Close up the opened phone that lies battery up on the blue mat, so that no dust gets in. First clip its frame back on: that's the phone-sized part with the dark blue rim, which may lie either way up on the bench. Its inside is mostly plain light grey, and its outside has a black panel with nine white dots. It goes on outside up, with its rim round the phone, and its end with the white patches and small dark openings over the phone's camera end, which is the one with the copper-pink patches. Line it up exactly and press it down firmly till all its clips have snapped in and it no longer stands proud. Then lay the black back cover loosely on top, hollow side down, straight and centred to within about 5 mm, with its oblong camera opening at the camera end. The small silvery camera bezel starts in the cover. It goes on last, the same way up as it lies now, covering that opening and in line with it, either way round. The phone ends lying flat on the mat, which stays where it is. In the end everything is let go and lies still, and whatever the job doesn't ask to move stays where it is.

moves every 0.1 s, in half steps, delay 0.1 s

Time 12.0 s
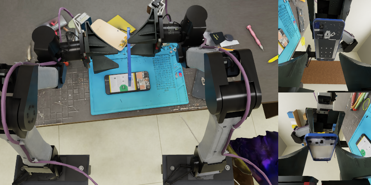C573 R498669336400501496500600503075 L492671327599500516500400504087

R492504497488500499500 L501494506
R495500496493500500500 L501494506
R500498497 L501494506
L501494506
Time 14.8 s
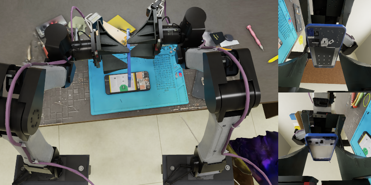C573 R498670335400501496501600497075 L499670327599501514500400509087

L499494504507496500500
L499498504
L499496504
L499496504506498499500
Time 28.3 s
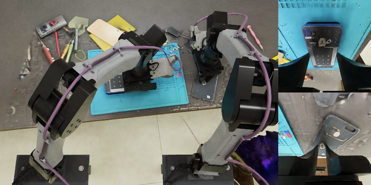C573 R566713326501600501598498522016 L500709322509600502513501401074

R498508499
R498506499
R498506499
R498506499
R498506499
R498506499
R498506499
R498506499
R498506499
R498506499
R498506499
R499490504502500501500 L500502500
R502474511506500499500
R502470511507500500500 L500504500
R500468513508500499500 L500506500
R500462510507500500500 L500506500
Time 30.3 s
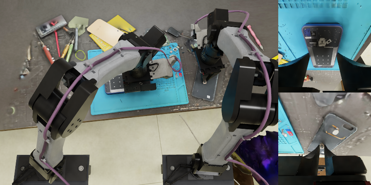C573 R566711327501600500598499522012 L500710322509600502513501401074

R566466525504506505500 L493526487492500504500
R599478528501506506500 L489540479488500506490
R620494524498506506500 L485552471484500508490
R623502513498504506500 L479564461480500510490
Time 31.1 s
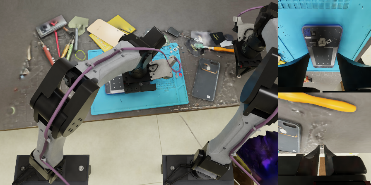C573 R598709331500600499599500510012 L500712322509600502514500401074

R506526499501494506500 L470586444472502514490
R496522495501496506500 L471584445472502514490
R493522490500498507500 L473582447472500514490
R493516490498500506500 L482560464481502508490
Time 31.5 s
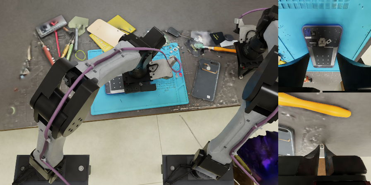C573 R600713332501600500599499512012 L500712322509600502514500401074

R493512492498500506500 L492536481489502504490
R494508491 L496516492496502502514
R494504491497500500500 L500498503500502500514
R494504491 L500496503500502500510
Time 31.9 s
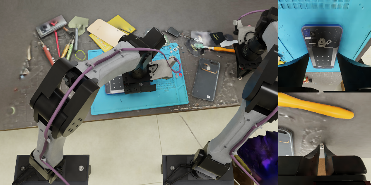C573 R600714332500600500599500512012 L500712322509600502514501401081

R500500500500500500500 L500500500500500500500
R500500500 L500500500
hold
hold
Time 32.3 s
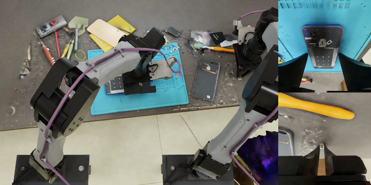C573 R600715332500600500599500512012 L500712322509600502513501401085

hold
hold
R498500499500500500513 L505482506502500497500
R498500499500500500513 L510466513508500493500
R500500497500500500508 L512462514508500493500
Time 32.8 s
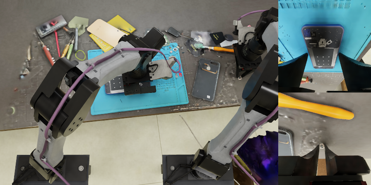C573 R600715332500600500599500512020 L500712322509600502513501401085

L513456515508500493500
R500484503503500500500 L513448515508500493500
R502470507505502496500 L515442517509500492500
R502466507505502496500 L515432517510498490500
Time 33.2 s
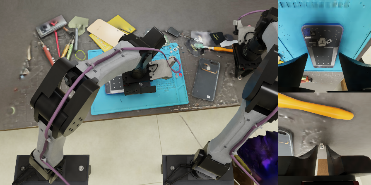C573 R600715332500600500599500512024 L500712322509600501513500401086

R504462508507502498500 L515424517510498490500
R504452511508502496500 L515418519511494486500
R506444512508502496500 L514416521510488480500
R502436514508502496500 L510428513508476473500
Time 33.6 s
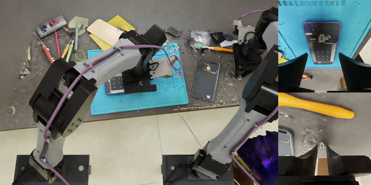C573 R600714332500600499599500512024 L500708322509600500514499401086

R499430514511500496500 L504440508506466469500
R489436514515506494540 L499438504503446457500
R479442511516510492540 L498436499498430446500
R447444517522522491540 L499416502492414428500
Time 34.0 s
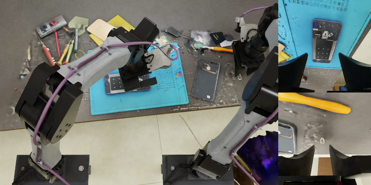C573 R600709332500600500599500511052 L500703323523597505531498405086

R420448519528532493525 L500398503486404416500
R393456519534544495516 L498378503476404403500
R378462515537552501500 L496370502466408396500
R391476505534552505500 L493368500459422393500
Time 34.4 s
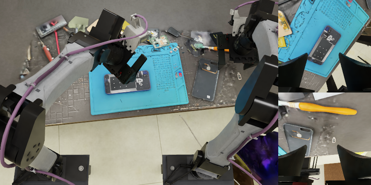C573 R587705336505599514600495499086 L498691327555580524567475430086

R408488498528548509500 L491370498455434390500
R445498493517536508500 L486378492451452392500
R468500493511526506500 L481384485447466394500
R485508493503516502500 L479412479444482402500
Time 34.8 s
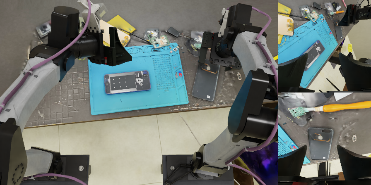C573 R573706337506597525598499480086 L494675333578547541561431461086

R492514491499510502500 L478438473438494407500
R495508494 L479462461438506420500
R496504495498502499500 L480482457435514430500
R496502495 L487502455438516445500
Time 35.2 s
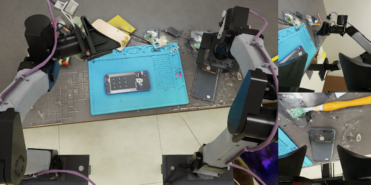C573 R572708337506597525597500476086 L489666333590513542525406476086

R496502495 L492510458444518458500
R496502495 L504518465452516471500
R496502495 L512520474459514481500
R496502495 L513514490471508488500
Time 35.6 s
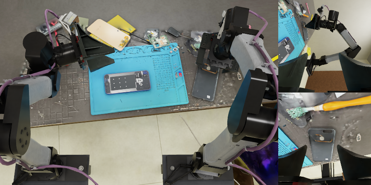C573 R572708337506597525597500476086 L488668328594501533504400494086

R496502495 L512508501483500492500
R496502495 L510504503491498496500
R496502495 L508500503494498498500
R498500496 L504498505
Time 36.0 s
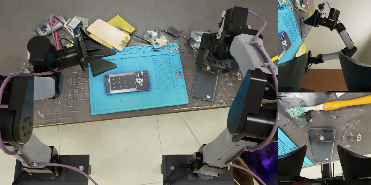C573 R572708336506597525597500476086 L490671327595501531500400502086

L502496507500496500500
L502496507
L502496507
L502496507
L502496507
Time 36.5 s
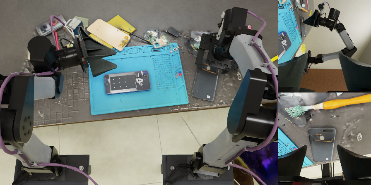C573 R572708336507597524597499475086 L490671327595501531500400503086

L502496504
L502496504
L500496503
L502496501
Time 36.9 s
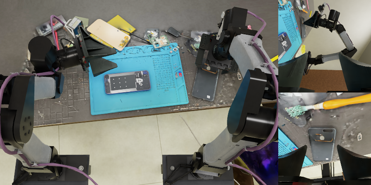C573 R572708336507597524597499475086 L490671327595501532500400503086

hold
L500496500
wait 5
L500496500
L500496500
L500496500
L500496500
L500496500
L500496500
L500496500
L500496500
L500496500
hold
hold
hold
hold
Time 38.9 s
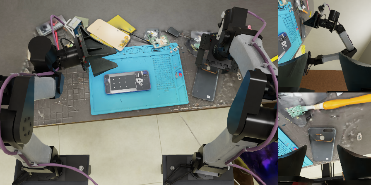C573 R572708336507597524597499475086 L490671328595501533500400503086

hold
R498502499
R497502498
R497506498499498502500
R497508498
R497512500
R498514503
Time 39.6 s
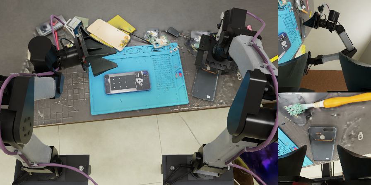C573 R571709335507597524597499476086 L490671328595501533500400503086

R500518507
R498526506
R499530502
R498534499
